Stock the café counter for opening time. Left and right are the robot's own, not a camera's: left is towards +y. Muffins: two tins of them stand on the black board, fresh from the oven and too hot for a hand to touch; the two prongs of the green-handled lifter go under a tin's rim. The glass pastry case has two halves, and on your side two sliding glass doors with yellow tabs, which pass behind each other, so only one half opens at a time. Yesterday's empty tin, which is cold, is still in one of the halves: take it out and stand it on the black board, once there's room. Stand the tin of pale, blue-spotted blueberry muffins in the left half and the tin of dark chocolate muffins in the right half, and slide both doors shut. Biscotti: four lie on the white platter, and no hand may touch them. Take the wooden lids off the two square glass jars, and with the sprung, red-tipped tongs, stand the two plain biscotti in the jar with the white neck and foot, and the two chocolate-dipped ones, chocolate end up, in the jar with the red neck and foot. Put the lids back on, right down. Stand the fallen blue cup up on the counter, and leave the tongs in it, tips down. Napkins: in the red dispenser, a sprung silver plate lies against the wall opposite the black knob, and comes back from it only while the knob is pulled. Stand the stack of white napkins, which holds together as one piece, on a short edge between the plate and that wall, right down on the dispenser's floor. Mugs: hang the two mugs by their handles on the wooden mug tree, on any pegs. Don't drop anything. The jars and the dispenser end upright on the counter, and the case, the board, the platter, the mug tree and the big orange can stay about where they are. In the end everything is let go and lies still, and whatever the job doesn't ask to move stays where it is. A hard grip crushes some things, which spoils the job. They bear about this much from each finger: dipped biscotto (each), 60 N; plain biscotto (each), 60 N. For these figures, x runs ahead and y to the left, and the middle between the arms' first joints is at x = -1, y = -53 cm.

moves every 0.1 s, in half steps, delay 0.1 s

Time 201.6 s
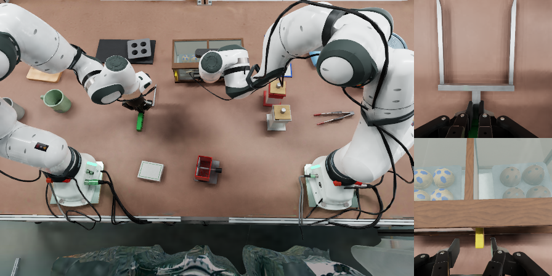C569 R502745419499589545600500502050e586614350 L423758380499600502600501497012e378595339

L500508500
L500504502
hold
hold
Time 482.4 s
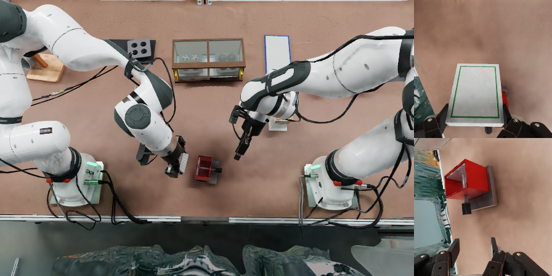C569 R528738318463572441519568571050e606593320 L478725309526596490519505598075e366632383

R417528453496494518500 L562438513479486450490
R432518467498496514500 L568434515477484446490
R446506479498498512500 L566436515477486448490
R462496490498498510500 L552446515480486460490
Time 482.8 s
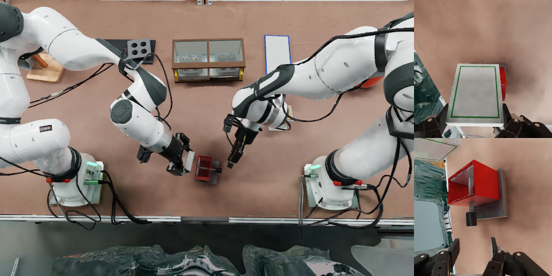C569 R521743312461569439515570570050e601596327 L486720309548586485519507598075e360636385

R472488498500498510500 L548450515480486464490
R474484500502498510500 L548452515480486464490
R476484500502498510500 L548454517482486466490
R480484498500500508500 L542458519484488472490
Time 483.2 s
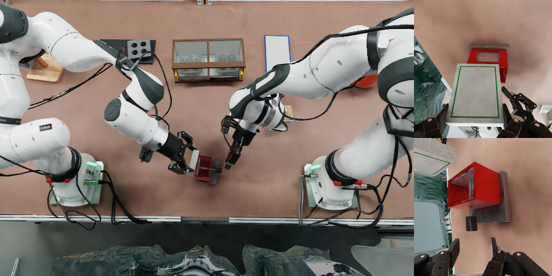C569 R519743313460568439513570570050e599597329 L490717309561577480520509598075e357642387

R488488496 L534468522486488482490
R496492496 L530478524488486486490
R500494496 L528484526490486490490
R502494498 L528488528490486490490
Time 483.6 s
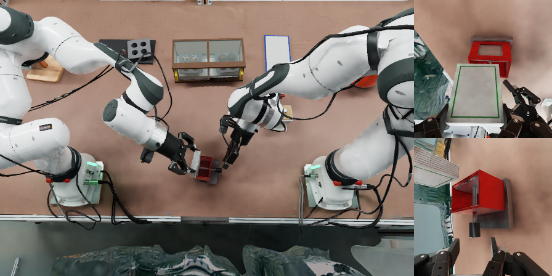C569 R517742312459568439512570570050e599597328 L491717308564574478521511597075e357646389

R502496500 L528490526490486490490
R502496502 L530486524490486490490
R502496502 L530480524490486492490
R502498502 L530474522492488492490
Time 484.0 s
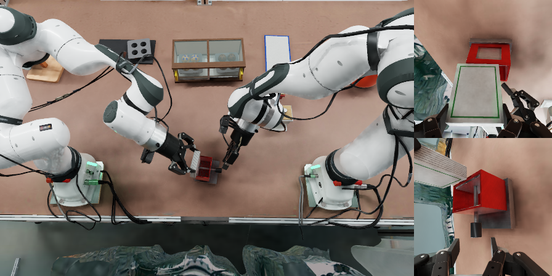C569 R517742312459567438511571569050e599597328 L491719309565573478520511597075e356648389

R502498502 L532472522492488492490
L530472524492488492490
L530472524492488492490
L528474522494490492490
